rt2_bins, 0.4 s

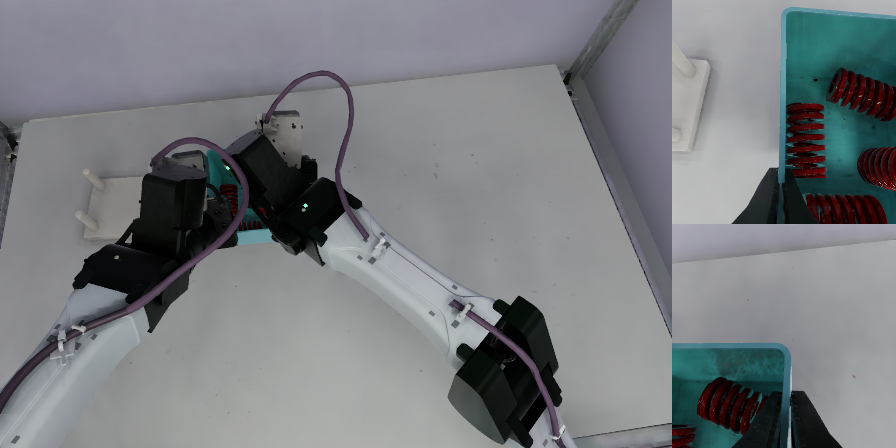R 533 42 138, 76 10 -64, 1 -99 -14, 4. L 469 146 139, 67 -7 -74, -1 -100 9, 3. Camera 151 -3 761, 40 -5 -92, -13 -99 0

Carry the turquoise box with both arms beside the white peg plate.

0 128 127 92 127 131 127 255 128 127 94 128 131 128 255
